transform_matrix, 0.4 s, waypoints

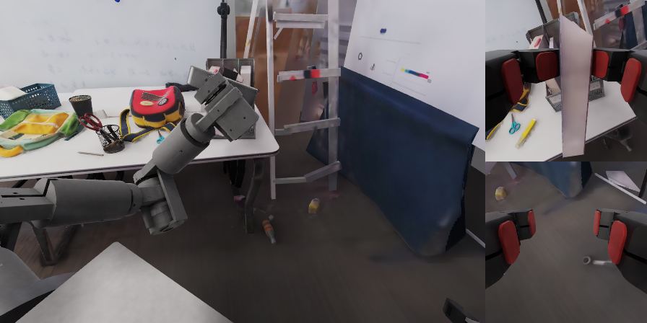R 715 -411 -212, 77 -1 -64, -1 -100 0, 106. L 822 491 290, 85 45 -28, 35 -87 -35, 8. Base. Head 31 35. Camera 123 27 543, 70 42 -57, 51 -86 0
right matrix: 0.643 -0.012 0.766 0.715 -0.011 -1.000 -0.006 -0.411 0.766 -0.004 -0.643 -0.212; gripper: 0.106
left matrix: 0.402 0.349 0.846 0.822 -0.203 -0.868 0.454 0.491 0.893 -0.354 -0.279 0.290; gripper: 0.008
base: 0.000 0.000 0.000
head: 0.541 0.618

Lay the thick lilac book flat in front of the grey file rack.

right matrix: 0.644 -0.009 0.765 0.715 -0.008 -1.000 -0.005 -0.411 0.765 -0.002 -0.644 -0.213
left matrix: 0.383 0.092 0.919 0.803 -0.605 -0.727 0.325 0.493 0.698 -0.681 -0.222 0.205; gripper: 0.000
head: 0.540 0.618
